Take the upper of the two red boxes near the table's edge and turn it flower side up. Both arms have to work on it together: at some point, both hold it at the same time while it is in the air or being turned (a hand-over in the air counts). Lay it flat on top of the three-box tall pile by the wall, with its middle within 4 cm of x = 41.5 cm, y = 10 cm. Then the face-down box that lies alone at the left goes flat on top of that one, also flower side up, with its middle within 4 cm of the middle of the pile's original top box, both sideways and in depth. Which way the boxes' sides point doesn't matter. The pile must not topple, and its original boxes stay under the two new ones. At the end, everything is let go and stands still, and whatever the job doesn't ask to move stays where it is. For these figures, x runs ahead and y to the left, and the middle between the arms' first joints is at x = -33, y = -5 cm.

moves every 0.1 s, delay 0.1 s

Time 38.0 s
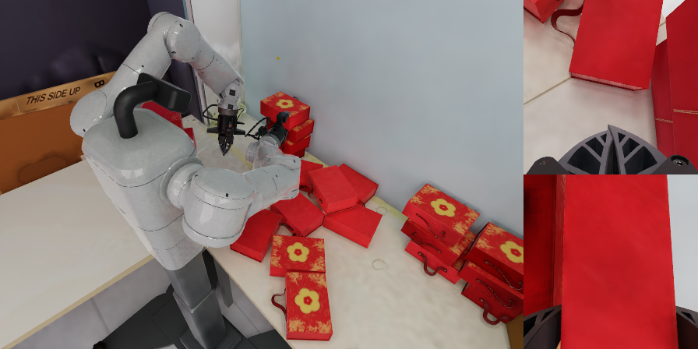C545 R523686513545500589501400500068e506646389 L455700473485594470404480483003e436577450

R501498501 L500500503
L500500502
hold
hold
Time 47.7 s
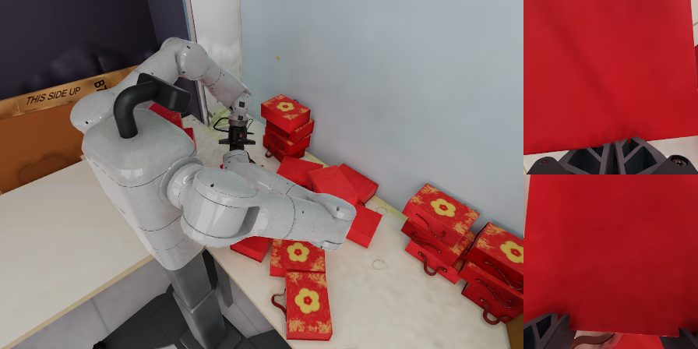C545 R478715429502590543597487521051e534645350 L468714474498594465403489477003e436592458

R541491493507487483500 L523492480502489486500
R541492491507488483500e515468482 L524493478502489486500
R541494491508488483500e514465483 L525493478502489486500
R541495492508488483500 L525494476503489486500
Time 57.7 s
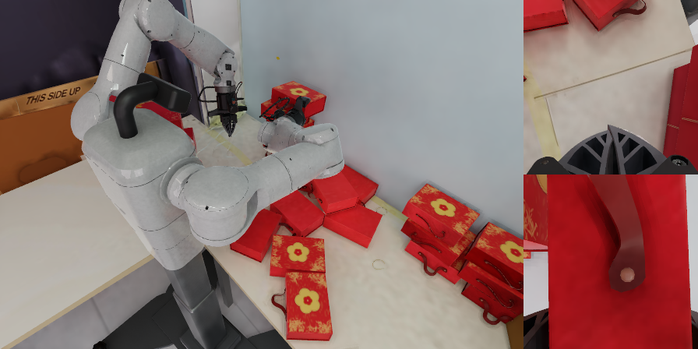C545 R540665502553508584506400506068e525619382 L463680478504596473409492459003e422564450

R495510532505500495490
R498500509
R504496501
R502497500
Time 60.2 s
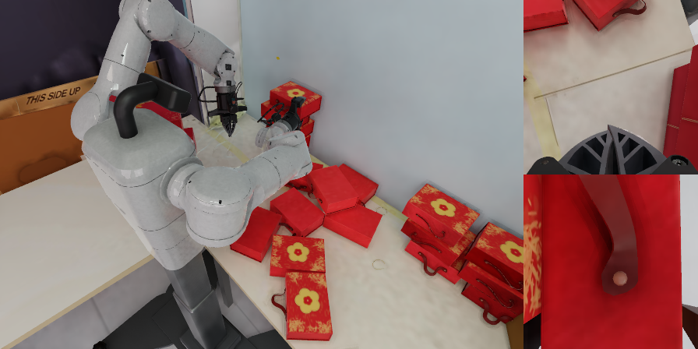C545 R539672513554499584500400499089e511631392 L463680478504596473409492459003e422564450

hold
hold
R493500482
R485500464
R480501456
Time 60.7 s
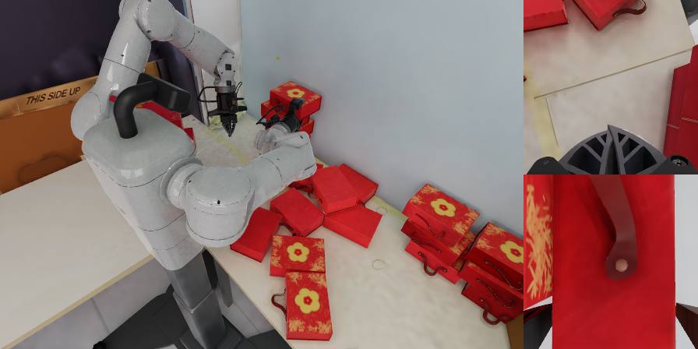C545 R537672508554499584499400499089e515631389 L463680478504596473409492459003e422564450

R478501454
R478501453
R479501453
R488501472e511498487
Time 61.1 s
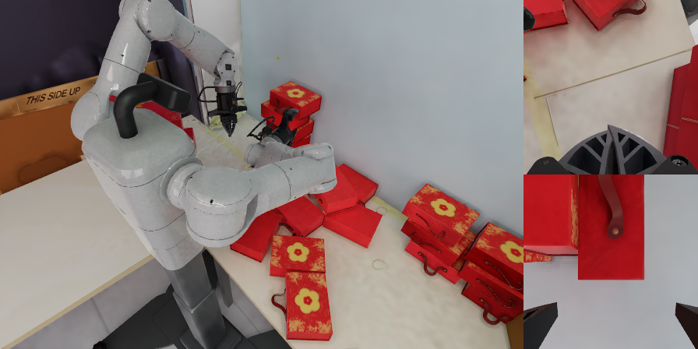C545 R528672489554499584499400499089e526630379 L463680478504596473409492459003e422564450

R496501492e503495499
R499497501
R498499501
hold
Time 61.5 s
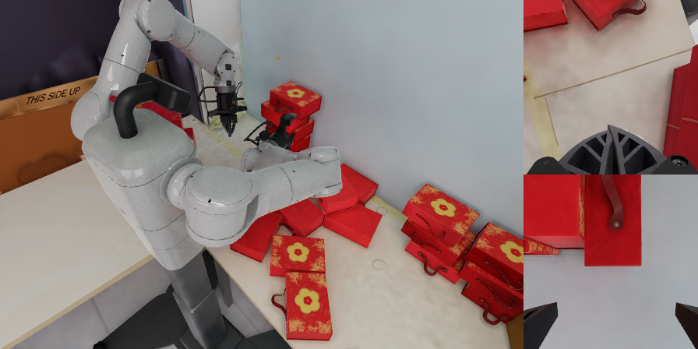C545 R527672484554500584500400500089e528630376 L463680478504596473409492459003e422564450

hold
hold
hold
hold
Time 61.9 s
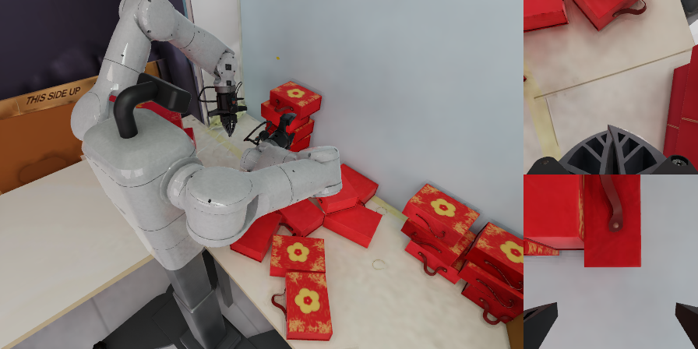C545 R526672484554500584500400500089e528630376 L463680478504596473409492459003e422564450

hold
hold
hold
hold
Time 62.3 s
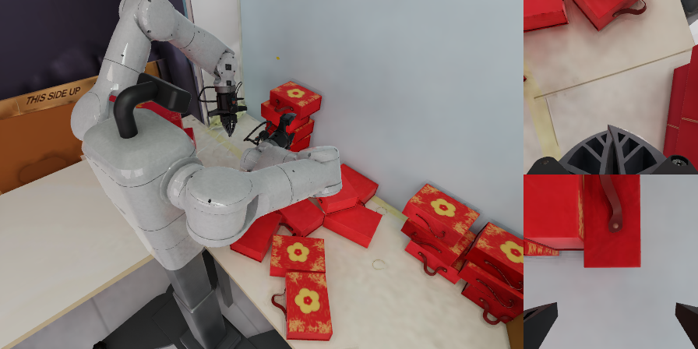C545 R526672484554500584500400500089e528630376 L463680478504596473409492459003e422564450

hold
hold
hold
hold
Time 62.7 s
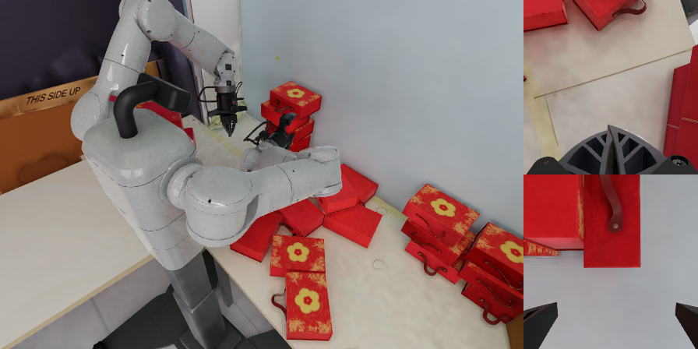C545 R526672484554500584500400500089e528630376 L463680478504596473409492459003e422564450

done
